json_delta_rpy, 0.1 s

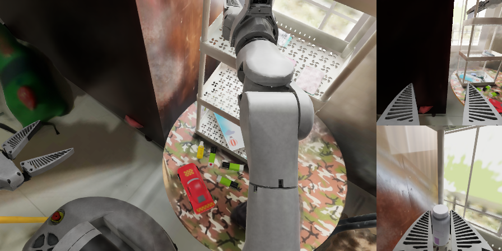R 841 23 573, 78 53 -32, 56 -83 0, 43. L 341 255 349, 93 -2 -36, -2 -100 1, 119. Camera 329 -198 1019, 34 25 -90, 59 -81 0

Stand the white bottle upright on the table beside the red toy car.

{"right": {"grip": 0.31}}
